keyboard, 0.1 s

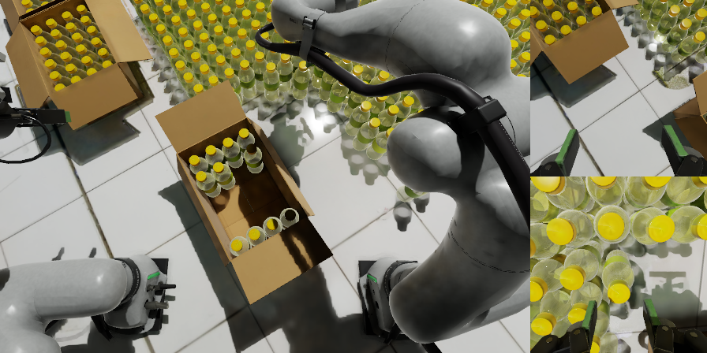R 92 720 593, 3 100 1, 47 -1 -88, 54. L -488 527 295, 0 88 48, 100 0 0, 91. Camera 929, -4 96 28, 100 4 0

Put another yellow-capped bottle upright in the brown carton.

-
